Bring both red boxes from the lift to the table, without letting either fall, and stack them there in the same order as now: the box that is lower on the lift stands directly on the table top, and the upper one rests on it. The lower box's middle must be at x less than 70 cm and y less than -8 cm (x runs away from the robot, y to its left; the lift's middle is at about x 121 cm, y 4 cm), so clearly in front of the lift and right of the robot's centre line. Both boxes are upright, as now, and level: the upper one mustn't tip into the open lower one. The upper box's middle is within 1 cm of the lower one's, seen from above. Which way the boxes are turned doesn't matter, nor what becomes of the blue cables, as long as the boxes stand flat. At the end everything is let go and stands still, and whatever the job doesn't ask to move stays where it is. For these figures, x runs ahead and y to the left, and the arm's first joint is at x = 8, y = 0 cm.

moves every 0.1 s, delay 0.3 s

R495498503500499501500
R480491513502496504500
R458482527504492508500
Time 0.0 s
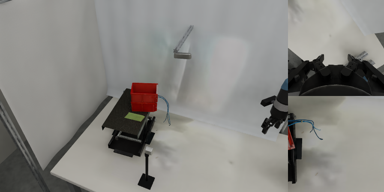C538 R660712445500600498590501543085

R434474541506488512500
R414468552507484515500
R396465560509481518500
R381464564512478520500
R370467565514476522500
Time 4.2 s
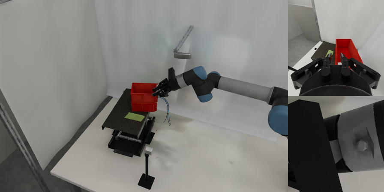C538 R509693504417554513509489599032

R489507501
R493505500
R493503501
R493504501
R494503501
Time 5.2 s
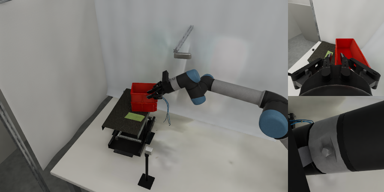C538 R501699505417555514509489599032

hold
R499498500500501500468
R499498500500501500468
R500498500500500500471
R500499500500500500487
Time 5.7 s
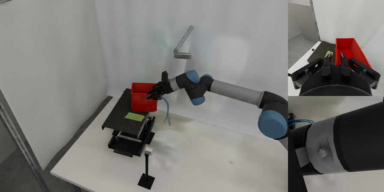C538 R501699505417555514509489599030

R500499500500500500494
R500499500500500500494
R500499500500500500494
hold
hold
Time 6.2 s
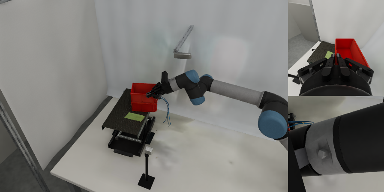C538 R501699505418555514510489599007

hold
hold
R500495501
R500492501
R501488500
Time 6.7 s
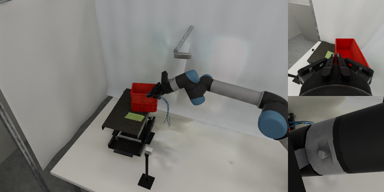C538 R501699505418555514510489599007

R502487500
R504485500
R506483500
R505486500
R503490500
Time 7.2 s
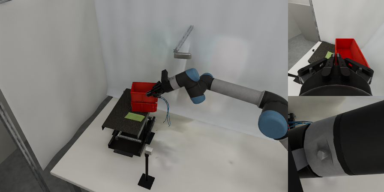C538 R501697505418555514510490599007

R501493500
R501493500
R501493500
R501494500
R501494500
R501495500
R501495500
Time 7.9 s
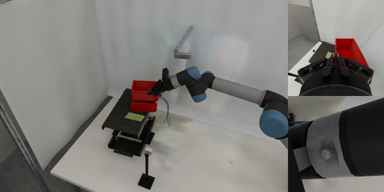C538 R502694505418555514510490599007

R501495500
R501496500
R501498500
hold
hold
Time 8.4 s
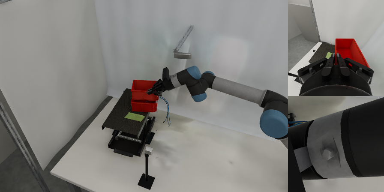C538 R502693505418555514510489599007

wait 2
R501499499
R506498495499502500494
R513497489499505500494
R521496482499509499494
R528496476499511499494
R536496472498513499494
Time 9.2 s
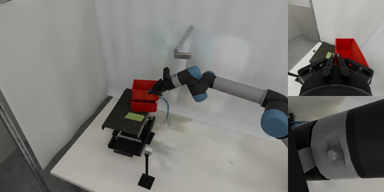C538 R503692504418555515511490599007

R544498468497514500494
R551499465498514501494
R557501464498514501494
R560503464498514501494
R560505466498514502494
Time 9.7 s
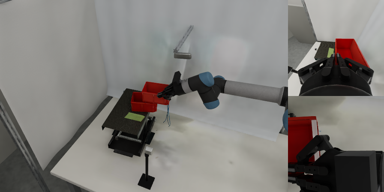C538 R519691493422556529529492595007

R557506469499513502494
R551506474499511502494
R540506480499508502494
R525505487500504501494
R510503494
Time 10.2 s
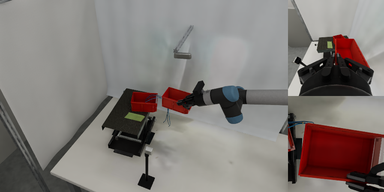C538 R546692478429555543549495587007

R502501498
hold
hold
hold
hold
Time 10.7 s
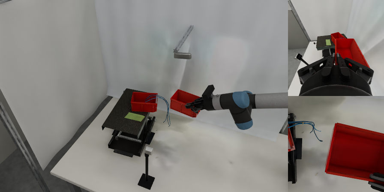C538 R554693474430554547554496584007

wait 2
R499506500
R498520499
R498540497
R499562494
R502578491
R508589487
R515595483
R523597479
R531595476
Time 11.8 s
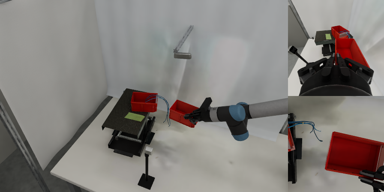C538 R555715472430554547553496584007

R538588473
R542579472
R543567473
R542555475
R538543478
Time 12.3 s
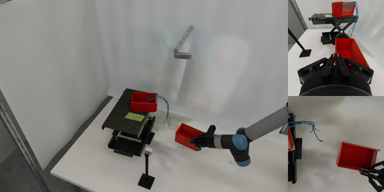C538 R567756462430554547553496584007

R530532483
R519520489
R509509495
R503504499
R501502500
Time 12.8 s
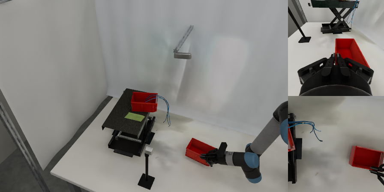C538 R584776452430554547553496584007

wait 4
R500503500
R500505500
R500506500
R500505500
R500504500
R500504500
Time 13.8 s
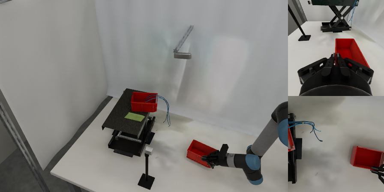C538 R585779451430554547553496584007

R500503500
R500502500
R500502500
R500503500
R500504500
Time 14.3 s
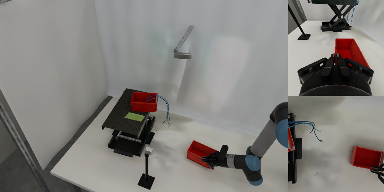C538 R585780451431555547553496584007

R499503500
R499503500
R499502500
R500503500
R500503500
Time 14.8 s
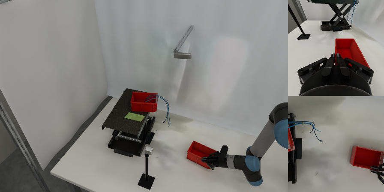C538 R585781451430555547553496584007

R500503500
R500502501
R499501501
R499501500
R500501500499500500525
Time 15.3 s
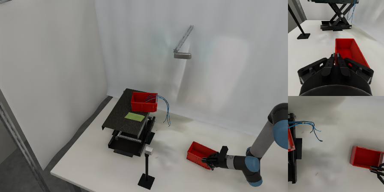C538 R585782451430554547553496584007

R500501500499500500525
R500501500500500500525
R500500500500500500513
hold
hold
